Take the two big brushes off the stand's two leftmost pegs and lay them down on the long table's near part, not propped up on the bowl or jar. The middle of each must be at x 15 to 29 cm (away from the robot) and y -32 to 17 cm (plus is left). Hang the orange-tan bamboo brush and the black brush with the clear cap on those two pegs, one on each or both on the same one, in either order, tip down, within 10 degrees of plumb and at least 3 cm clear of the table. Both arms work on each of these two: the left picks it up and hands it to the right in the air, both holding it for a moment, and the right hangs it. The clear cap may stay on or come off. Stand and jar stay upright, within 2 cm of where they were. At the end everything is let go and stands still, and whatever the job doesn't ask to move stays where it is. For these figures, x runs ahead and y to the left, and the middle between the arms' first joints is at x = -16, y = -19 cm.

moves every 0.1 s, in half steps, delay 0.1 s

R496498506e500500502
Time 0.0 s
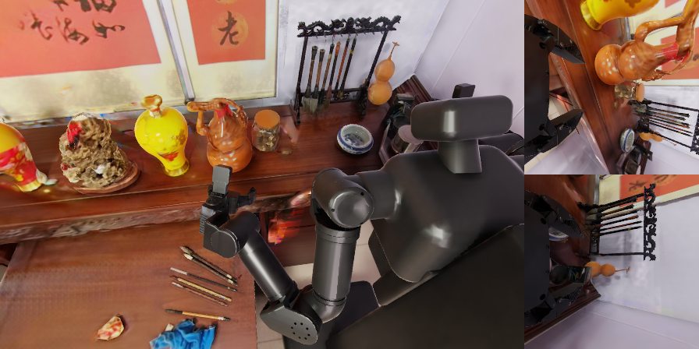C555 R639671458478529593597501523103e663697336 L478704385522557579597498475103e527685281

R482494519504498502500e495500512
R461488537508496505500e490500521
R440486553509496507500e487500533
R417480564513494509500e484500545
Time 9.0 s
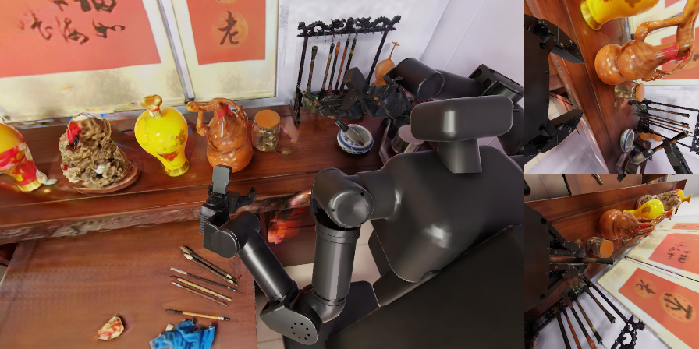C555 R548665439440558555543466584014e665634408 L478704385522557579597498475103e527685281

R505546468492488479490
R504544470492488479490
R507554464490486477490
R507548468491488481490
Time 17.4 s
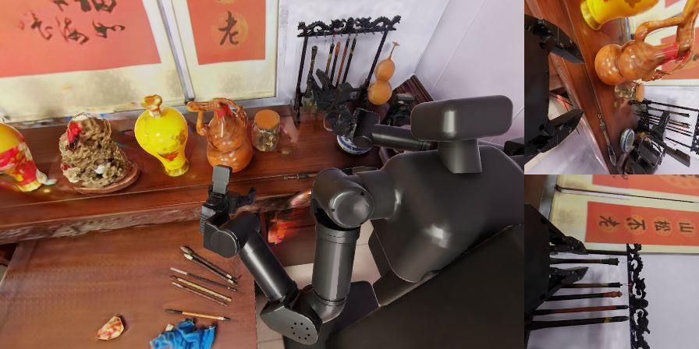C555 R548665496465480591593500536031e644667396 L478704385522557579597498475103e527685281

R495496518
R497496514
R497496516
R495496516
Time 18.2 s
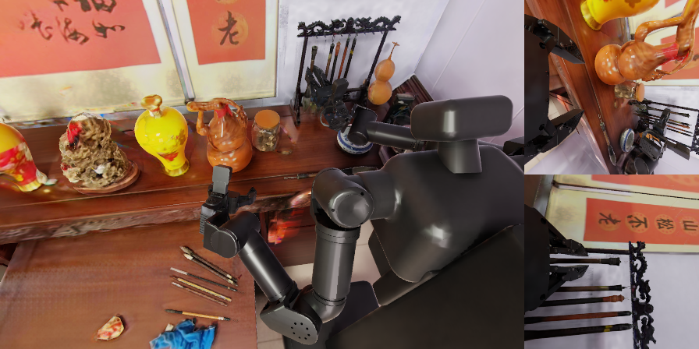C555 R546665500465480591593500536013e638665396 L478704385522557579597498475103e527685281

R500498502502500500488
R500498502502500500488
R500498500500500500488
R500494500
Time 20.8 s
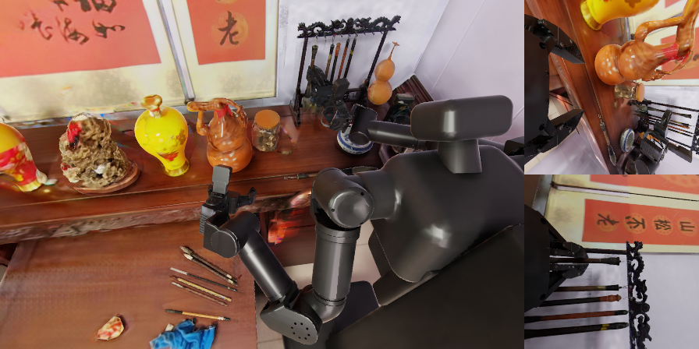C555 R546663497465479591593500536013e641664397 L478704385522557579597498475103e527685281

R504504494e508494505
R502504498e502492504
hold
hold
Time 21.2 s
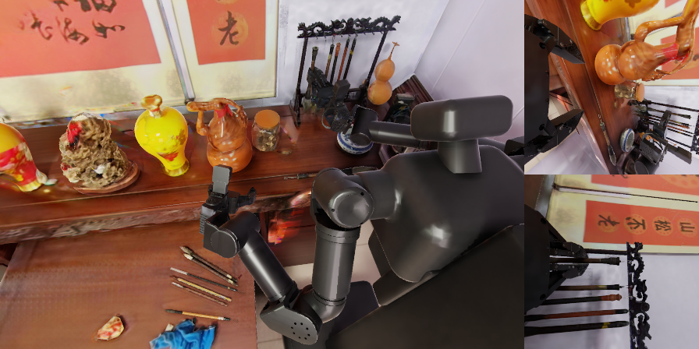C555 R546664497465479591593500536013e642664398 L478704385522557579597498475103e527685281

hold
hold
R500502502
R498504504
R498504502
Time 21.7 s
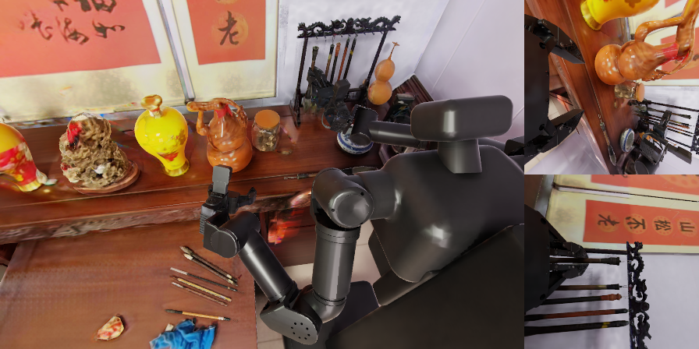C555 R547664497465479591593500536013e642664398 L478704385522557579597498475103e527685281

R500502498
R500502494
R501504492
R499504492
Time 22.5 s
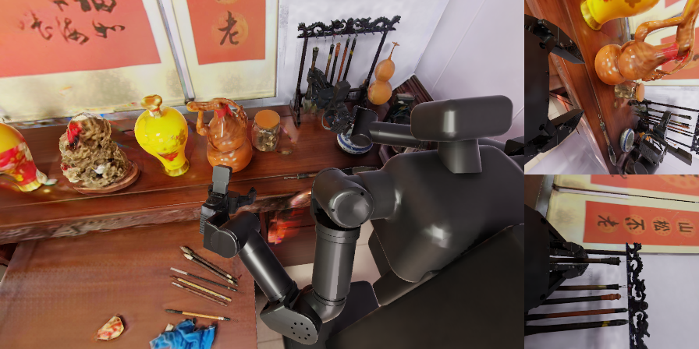C555 R547664495465479591593500536013e643664398 L478704385522557579597498475103e527685281

R505502490
R502504494
R500504496
R498504498
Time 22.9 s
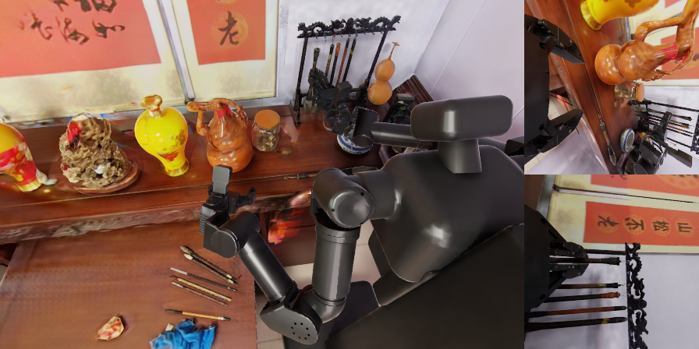C555 R548664494465479591593500536013e644664398 L478704385522557579597498475103e527685281

R498504498
R500504498
R500504498
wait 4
R504480478
R507460456
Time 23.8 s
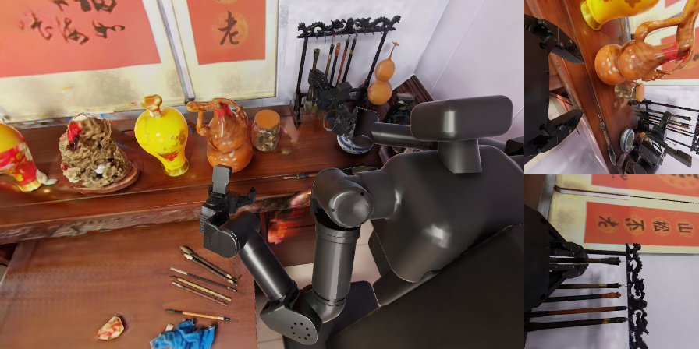C555 R548664492466480592594500535013e647663398 L478704385522557579597498475103e527685281

R503442434498494496490
R502438420493488489490
R498452426489482481490
R493470437490478475490
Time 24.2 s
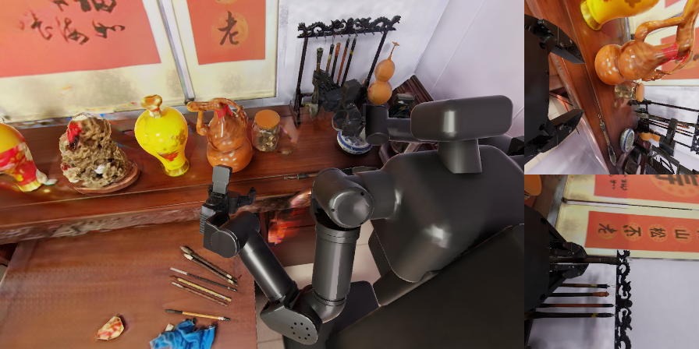C555 R549655478458489590591494542013e659657401 L478704385522557579597498475103e527685281

R494480443488476475490
R494480443488478475490
R496476444488478475490
R494474443488478475490
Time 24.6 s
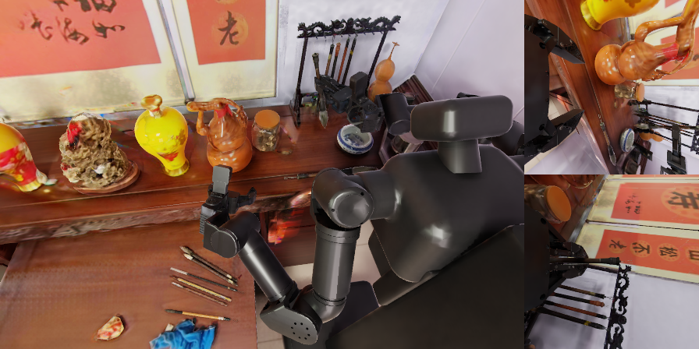C555 R547655466443509582580483558013e669646404 L478704385522557579597498475103e527685281

R496476450490478475490
R494478447490478475490
R500488452488480473490
R498494454488480473490
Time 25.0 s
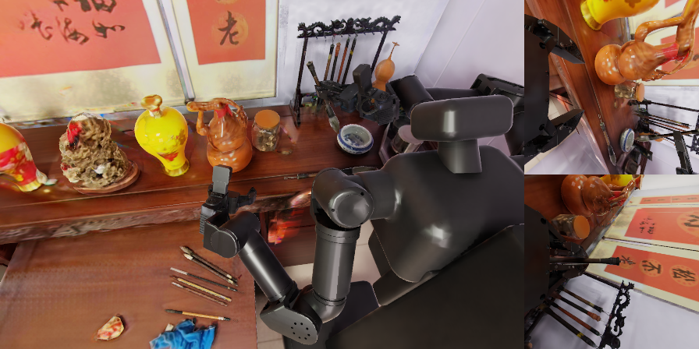C555 R547655454435531570565475572013e673635406 L478704385522557579597498475103e527685281

R501506460490480473490e498456506
R501516460490480473490e494462506
R503532462488482473490
R505540466490482471490
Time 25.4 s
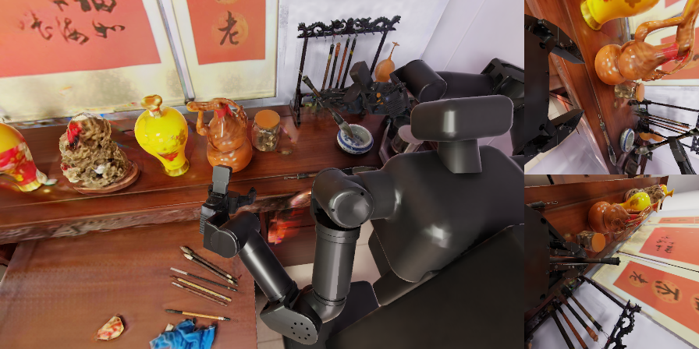C555 R547661445434550556548471583013e672626408 L478704385522557579597498475103e527685281

R506552470490484471490
R506556474490484471490
R505538484493490481490
R505538484495492482490
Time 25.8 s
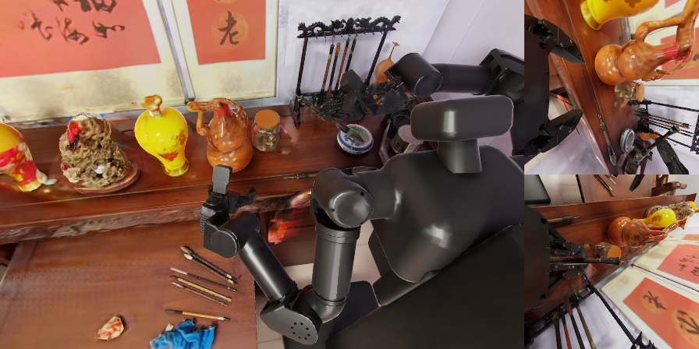C555 R549673438440567545532469590013e667621409 L478704385522557579597498475103e527685281

R508556477492486475490
R503542482493488481490
R507540487495492482490
R508554479492488475490
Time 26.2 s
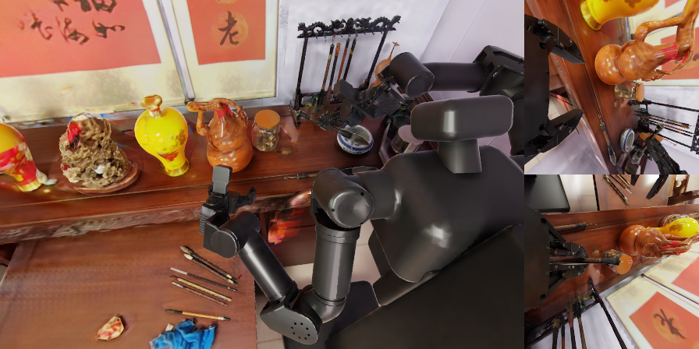C555 R551684434449578535519470594013e662619410 L478704385522557579597498475103e527685281

R504544480493490481490
R505540486493490481490
R510556479492486473490
R505542484496490480490
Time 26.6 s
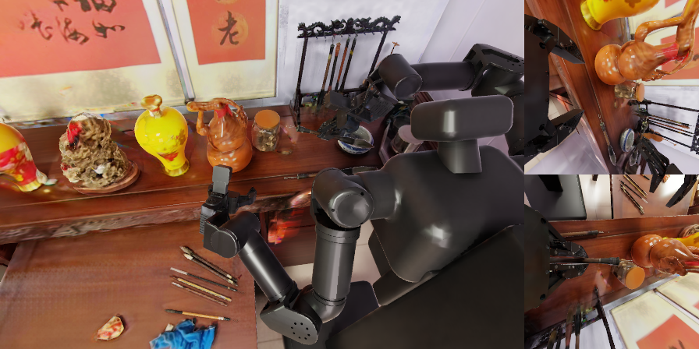C555 R552693430458587527507473596013e655618410 L478704385522557579597498475103e527685281

R503544484495490484490
R507556485493490481490
R508562481492490479490
R505564486493492483490
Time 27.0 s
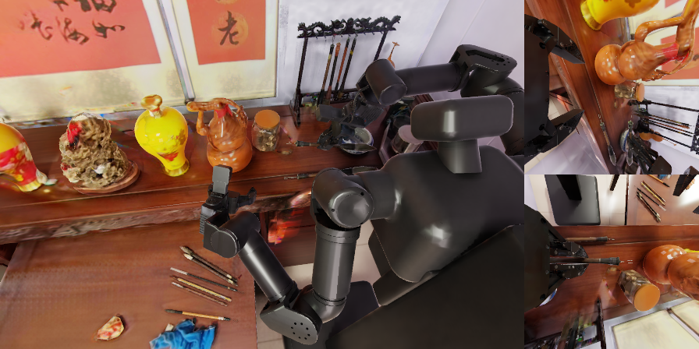C555 R553704426468592520496477597013e647619411 L478704385522557579597498475103e527685281

R503568488495494486490
R505574484493494487490
R501548490496496494490e482530499
R502550494496498494490e486536497
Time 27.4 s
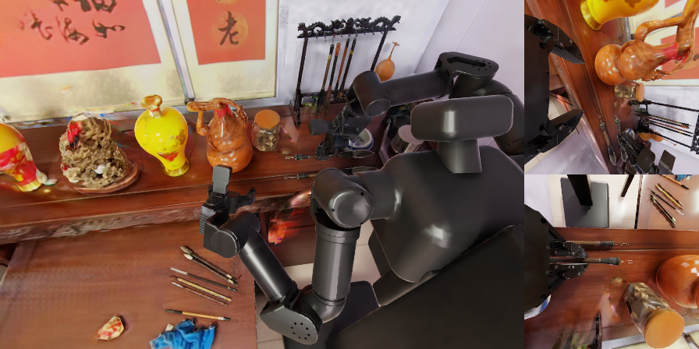C555 R554716424475595517490480598013e641623410 L478704385522557579597498475103e527685281

R499562492496496496490
R501552490496498496490
R503534492
R496524498
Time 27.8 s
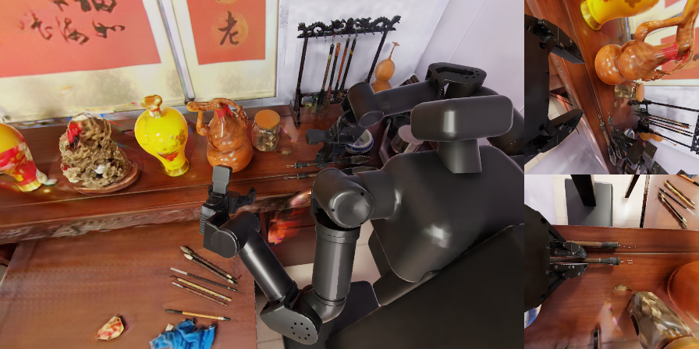C555 R554726423477596515488482598013e639629410 L478704385522557579597498475103e527685281

R498516498500500500519
R498506498500500500519e502514498
R498500500500500500516e502510500
R498500496498500500507
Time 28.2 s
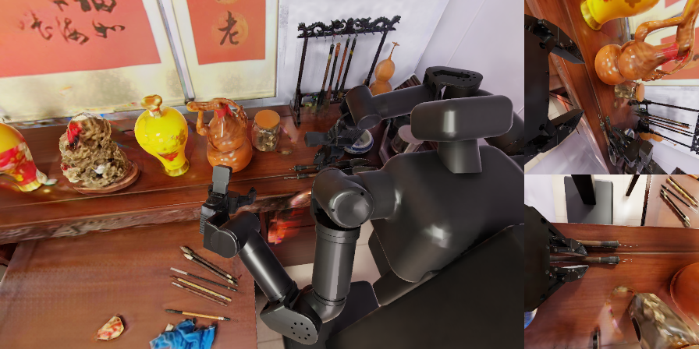C555 R554728423477596515488482598029e638630409 L478704385522557579597498475103e527685281

hold
hold
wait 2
R500474498
R500450498
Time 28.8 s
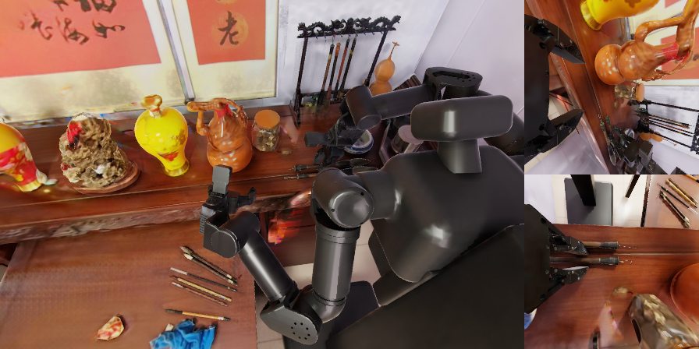C555 R555727422478597514488483598031e639629409 L478704385522557579597498475103e527685281

R496434500
R498434500
R498460502
R498486504
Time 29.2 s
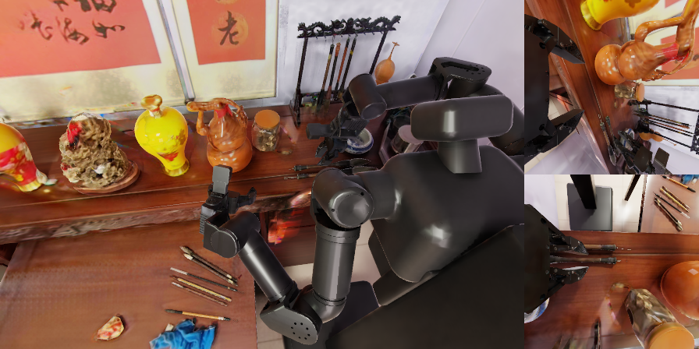C555 R554715422477596515488482598031e639624410 L478704385522557579597498475103e527685280

hold
hold
L496506498498500502500e496498496
L483520491494500506500e487488487
L464540479485500513500e472474474
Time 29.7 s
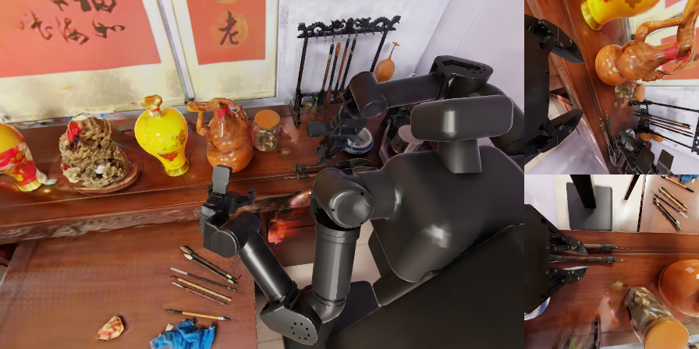C555 R554715422477596515488482598031e639624410 L476706384520559578597500475103e525684279

L447560466476500520500e457460460
L434576453470502526500e443444453
L425588438463504531500e434428449
L416596425459508537500e424412452
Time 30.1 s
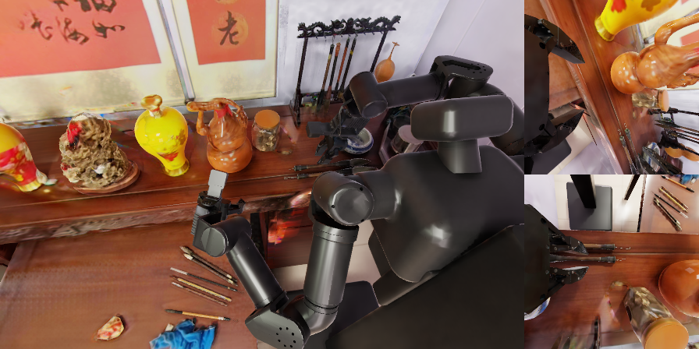C555 R554715422478596515488482598031e639624410 L462720376507575566596514475103e515673272

L412600415457514539500e415400459
L411600403455520541500e408390473
L414598395453526540500e406382491
L422596390453534538500e405382511
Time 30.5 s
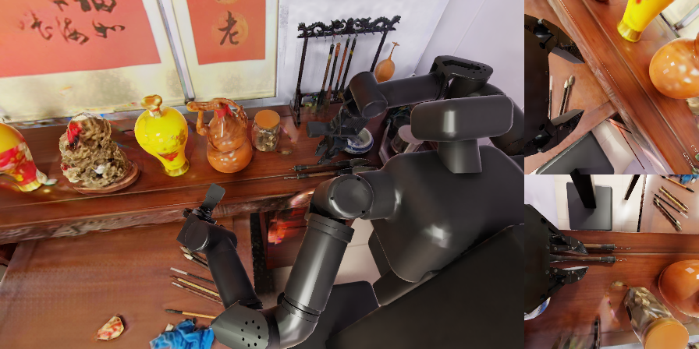C555 R554715422478596515488482598031e639624410 L443738360487590543584532457103e498654267

L431592388453540536500e405386533
L443588385455546531500e410396551
L461584385458552525500e416412570
L475582382458554519500e425430582
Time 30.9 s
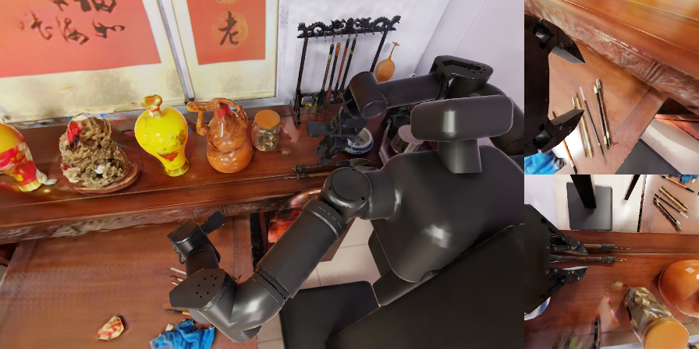C555 R554715422478596515488482598031e639624410 L429755340474594524557535425103e481635276

L495578383461556509500e435450591
L511572385466556501500e444470594
L523566381470554496500e455488593
L535558382473550490500e465504588
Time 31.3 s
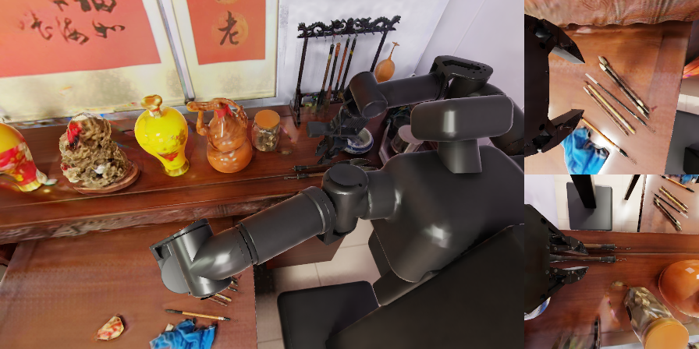C555 R554715422478596515488482598031e639624410 L431770318479597513517517403103e469628294

L543550387473544486500e476518578
L546540395477538484500e483526565
L545532409481530484500e490528553
L540524421483524485500e495528540
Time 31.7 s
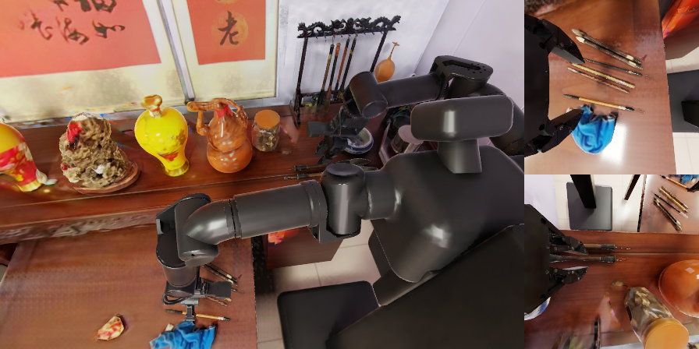C555 R554715422478596515488482598031e639624410 L439778300492600505494504400103e465631306

L535516439487518487500e498522528
L519508461492510493500e499514514
L509504483e500506506
L503500492
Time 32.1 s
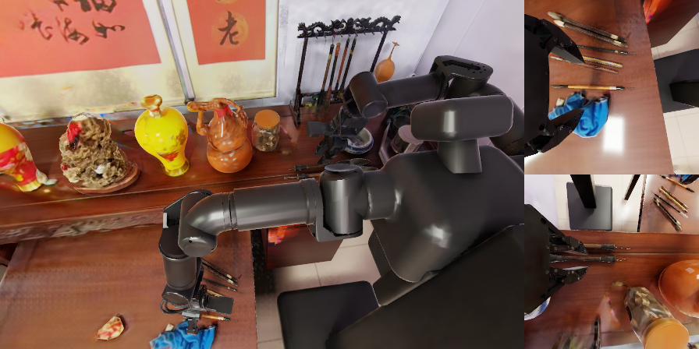C555 R554715422478596515488482598031e639624410 L443779294496600501488500401103e465633310

hold
hold
hold
L500504498500500500460
L498508498500500500460
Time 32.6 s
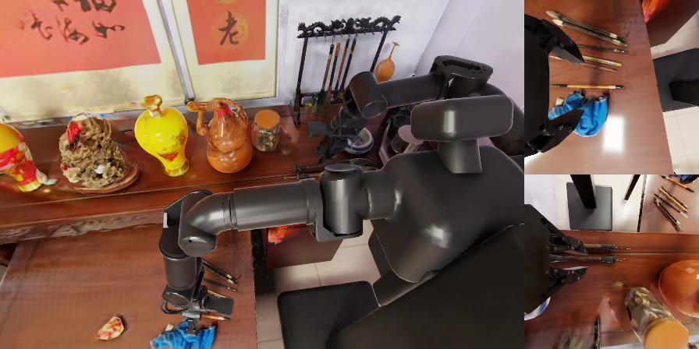C555 R554715422478596515488482598031e639624410 L443780294496600501488500401099e465634311

L498514500498500500460
L498518500498500500460
L502520500500500498460
L502520496498502498464
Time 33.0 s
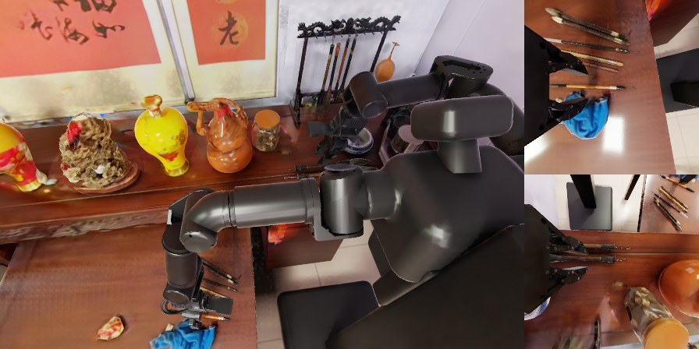C555 R554715422478596515488482598031e639624410 L442783295496600501489501401043e465638315

L502518494498502500477
L502516498500500500490
L502514496
L502514496
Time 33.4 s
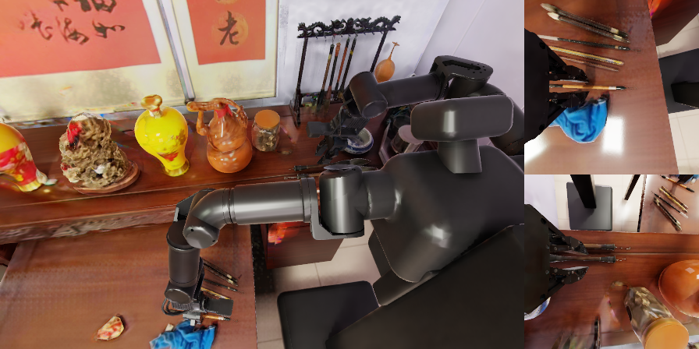C555 R554715422478596515488482598031e639624410 L442786294496600501489501401021e466643318

L502512496
L502512496
L502512498
L504512500
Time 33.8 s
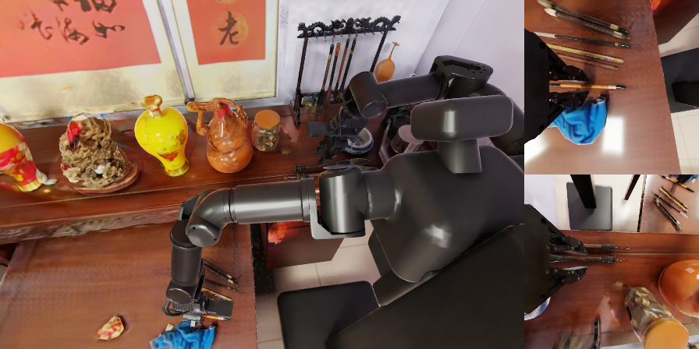C555 R554715422478596515488482598031e639624410 L442788294496600501489500401021e467646320

L502512500
L502510500
L502506500498502500479
L502504502500502500479
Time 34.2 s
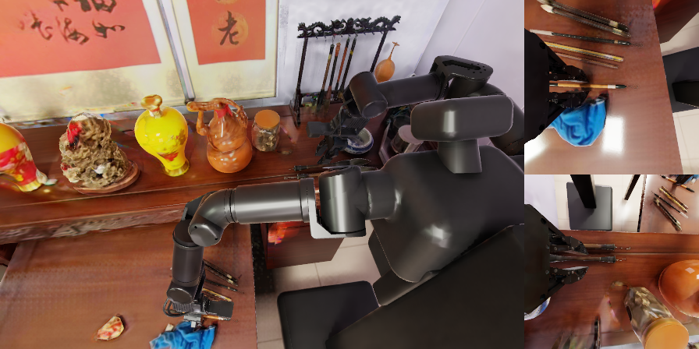C555 R554715422478596515488482598031e639624410 L442790293496600500488500401014e467648321

L502502504500500500487
L502502504500500500492
L502502504500500500492
L502502504500500500492
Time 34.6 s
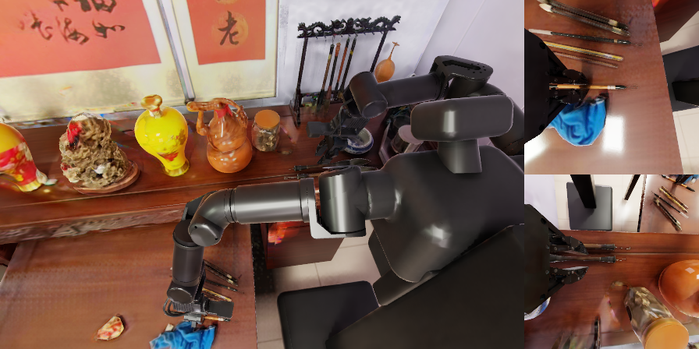C555 R554715422478596515488482598031e639624410 L442790293496600500488500401009e467647321

L502494502
L502486502
L498476502
L494468502
